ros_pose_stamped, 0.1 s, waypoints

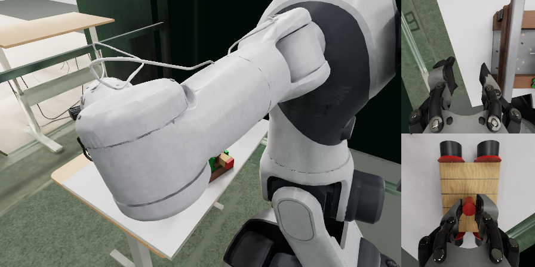R 409 -254 66, 32 38 -87, 76 -65 0, 22. L 408 350 217, 48 -12 -87, -26 -97 0, 39. Camera -114 660 698, 44 -67 -60, -83 -55 0
right_pose: {position: {x: 0.4093, y: -0.2539, z: 0.0658}, orientation: {x: -0.876, y: -0.407, z: -0.234, w: 0.108}}
right_gripper: {position: 0.0217}
left_pose: {position: {x: 0.4080, y: 0.3495, z: 0.2165}, orientation: {x: 0.958, y: -0.125, z: 0.256, w: 0.031}}
left_gripper: {position: 0.0392}

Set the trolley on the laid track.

right_pose: {position: {x: 0.4071, y: -0.2523, z: 0.0777}, orientation: {x: -0.877, y: -0.407, z: -0.230, w: 0.108}}
right_gripper: {position: 0.0000}
left_pose: {position: {x: 0.4073, y: 0.3497, z: 0.2158}, orientation: {x: 0.957, y: -0.130, z: 0.256, w: 0.035}}
left_gripper: {position: 0.0396}
